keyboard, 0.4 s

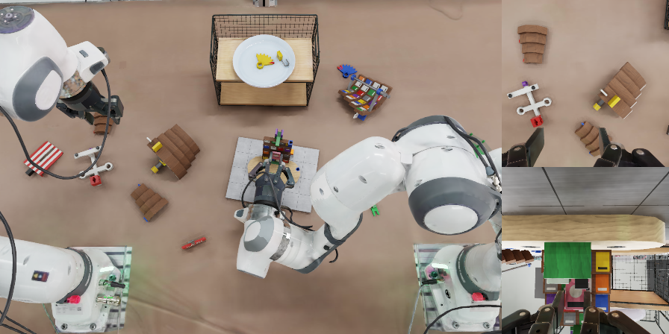R 45 974 363, 17 21 96, -98 -1 18, 23. L -389 786 396, 0 100 0, 100 0 2, 59. Camera 1065, -3 95 32, 100 3 0

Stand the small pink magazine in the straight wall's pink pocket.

R> r5 z23 L> x1
